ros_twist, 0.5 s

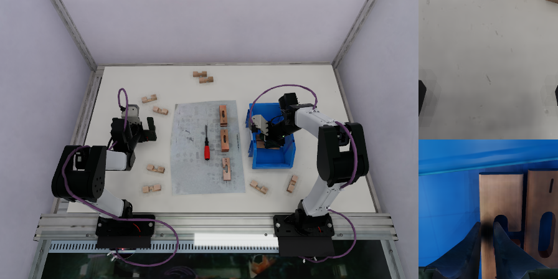R 303 -207 27, 3 54 -84, 100 -9 -2, 8. L 379 286 47, 92 -6 -38, -5 -100 4, 87. Camera -173 1 948, 48 2 -88, 1 -100 -2

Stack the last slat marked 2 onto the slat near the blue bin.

right_twist: {linear: {x: 0.013, y: 0.003, z: 0.229}, angular: {x: 0.02, y: -0.19, z: -0.02}}
right_gripper: {position: 0.000}
left_twist: {linear: {x: 0.000, y: 0.000, z: 0.000}, angular: {x: 0.00, y: 0.00, z: 0.00}}
left_gripper: {position: 0.087}
